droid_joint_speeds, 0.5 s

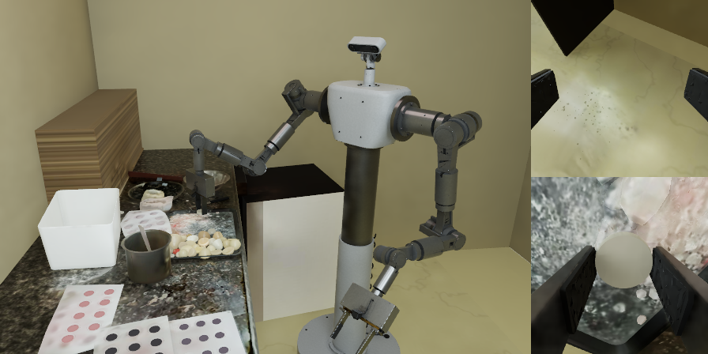R joints 142 -88 -66 -71 -20 119 -27, 541 -443 63, 0 0 -100, 0 -100 0, 39. L joints -81 -89 104 -101 16 45 -20, 564 422 -82, 75 0 -66, -1 -100 -1, 94. Torso joints 428. Base. Camera 1469 1112 872, -60 -72 -34, -77 64 0

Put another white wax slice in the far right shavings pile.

[0.01, 0.09, 0.13, 0.18, -0.03, -0.15, -0.11, 0.67, 0.00, 0.00, 0.00, 0.00, 0.00, 0.00, 0.00, 0.00, 0.000, 0.000, 0.000, 0.004]
